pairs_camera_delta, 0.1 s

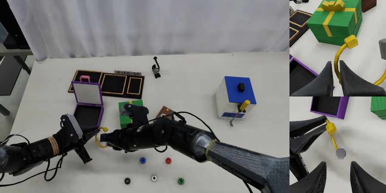R -86 136 568, -64 27 72, 77 22 60, 29. L -165 113 623, 63 -19 75, 55 80 -26, 5. Camera 655, 0 -56 -83

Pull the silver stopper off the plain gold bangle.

R: position x=+0 y=+0 z=+0 rotation rx=+0.0 ry=-0.1 rz=+0.0 grip=-1 | L: position x=+4 y=-4 z=-7 rotation rx=+1.4 ry=+1.8 rz=-0.2 grip=-5
